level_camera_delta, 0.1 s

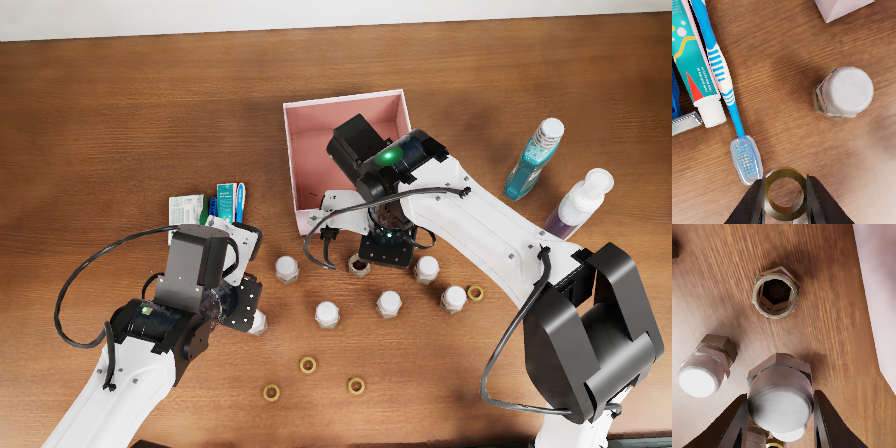R 55 798 286, 3 100 -2, 20 1 98, 31. L -151 808 237, 17 87 46, 95 -2 -31, 19. Camera 894, -2 93 37, 100 2 0

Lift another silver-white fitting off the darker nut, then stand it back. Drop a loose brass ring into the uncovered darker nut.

R500500500500500500489 L496498513501486502489
